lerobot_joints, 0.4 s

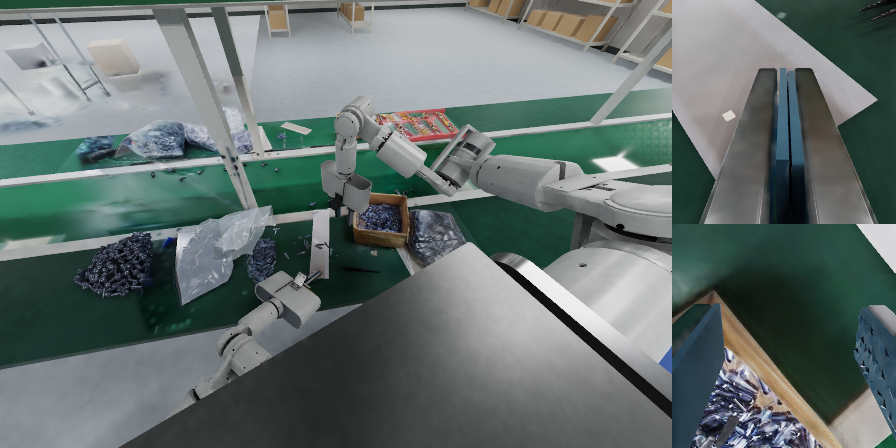R joints -31 72 50 -76 48 115 -74, 471 -291 113, 0 0 -100, 95 30 0, 44. L joints -89 -105 152 -82 4 33 5, 378 -138 15, 38 -80 -47, -91 -42 -1, 0. Torso joints 196. Base. Head -28 52. Camera 54 -29 689, 55 -31 -78, -49 -87 0
{"right_j1.pos": -31.0, "right_j2.pos": 71.6, "right_j3.pos": 50.3, "right_j4.pos": -75.5, "right_j5.pos": 47.7, "right_j6.pos": 114.9, "right_j7.pos": -73.7, "right_grip.pos": 47, "left_j1.pos": -89.2, "left_j2.pos": -105.3, "left_j3.pos": 152.1, "left_j4.pos": -82.2, "left_j5.pos": 3.6, "left_j6.pos": 33.3, "left_j7.pos": 5.4, "left_grip.pos": 0, "t1.pos": 195.8, "forward.pos": 0.0, "left.pos": 0.0, "turn_left.pos": 0.0, "pan.pos": -28.5, "tilt.pos": 51.6}

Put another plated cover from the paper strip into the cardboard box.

{"right_j1.pos": -30.8, "right_j2.pos": 83.1, "right_j3.pos": 43.8, "right_j4.pos": -63.6, "right_j5.pos": 43.4, "right_j6.pos": 105.3, "right_j7.pos": -89.8, "right_grip.pos": 47, "left_j1.pos": -89.2, "left_j2.pos": -105.3, "left_j3.pos": 152.1, "left_j4.pos": -82.2, "left_j5.pos": 3.6, "left_j6.pos": 33.4, "left_j7.pos": 5.4, "left_grip.pos": 0, "t1.pos": 195.8, "forward.pos": 0.0, "left.pos": 0.0, "turn_left.pos": 0.1, "pan.pos": -28.4, "tilt.pos": 51.6}
